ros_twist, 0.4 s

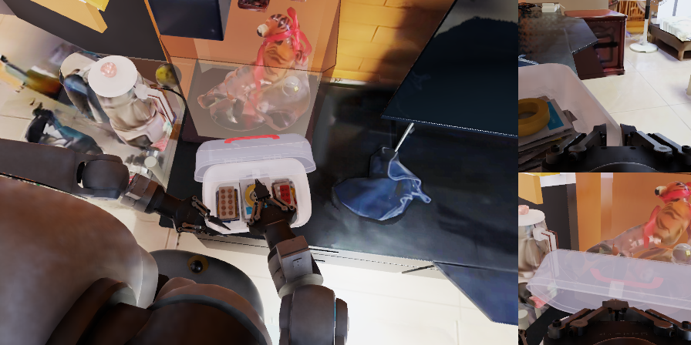R 284 -183 246, 77 48 -42, 53 -85 1, 0. L 198 -126 89, -11 -91 -40, -99 12 0, 16. Camera 60 -241 908, 35 8 -93, 23 -97 0

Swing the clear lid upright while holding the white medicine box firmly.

right_twist: {linear: {x: 0.045, y: 0.015, z: 0.025}, angular: {x: 0.00, y: -0.01, z: 0.00}}
right_gripper: {position: 0.000}
left_twist: {linear: {x: 0.002, y: 0.001, z: 0.001}, angular: {x: 0.00, y: 0.00, z: 0.00}}
left_gripper: {position: 0.000}
